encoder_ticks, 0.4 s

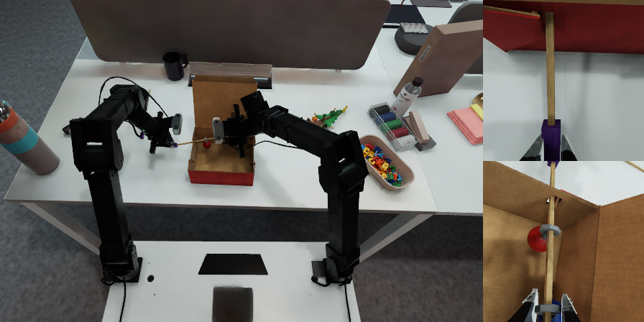R joints 33 115 88 -24 -23 -67, 405 37 108, 26 66 -71, 89 13 44, 18. L joints 1 122 98 -66 30 93, 407 223 56, -1 -50 -87, -100 1 1, 11. Camera -182 -1 871, 54 -2 -84, 0 -100 3
2423,3361,3053,1774,1784,1281,18,2063,3431,3164,1294,2391,3102,11

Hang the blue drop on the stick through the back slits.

2427,3365,3056,1780,1785,1284,34,2063,3431,3164,1294,2391,3102,0
